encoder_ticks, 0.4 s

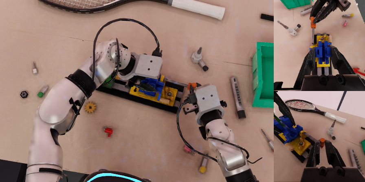R joints -28 -50 26 -10 49 30 -3, 366 -113 76, 79 43 -43, 51 -85 9, 13. L joints -83 30 -68 48 -36 11 -69, 350 -9 93, -5 -70 -71, -100 7 0, 33. Camera 81 -19 936, 27 6 -96, 22 -98 0
1724,1479,2341,1930,2609,2392,2018,13,1107,2386,1280,2590,1640,2172,1267,33

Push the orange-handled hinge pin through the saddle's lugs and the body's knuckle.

1727,1480,2348,1925,2608,2403,2007,0,1107,2386,1280,2590,1640,2172,1267,0
